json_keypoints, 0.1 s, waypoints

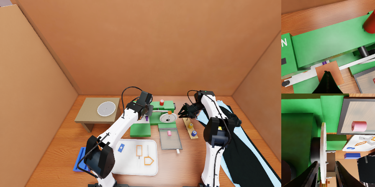R 427 -196 162, -3 68 -73, -100 -4 1, 24. L 428 45 239, 61 -20 -77, -30 -95 1, 0. Camera -41 52 863, 70 5 -71, 3 -100 -3
{"right": {"points": [430.2, -277.7, 249.2, 448.6, -194.8, 161.6, 404.5, -196.4, 161.9]}, "left": {"points": [354.7, 68.5, 331.5, 424.9, 35.0, 239.6, 431.0, 54.1, 239.4]}}

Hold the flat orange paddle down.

{"right": {"points": [436.5, -275.2, 248.7, 455.6, -190.0, 163.5, 411.8, -191.4, 163.5]}, "left": {"points": [355.6, 68.6, 332.0, 425.7, 35.5, 239.8, 431.7, 54.6, 239.7]}}
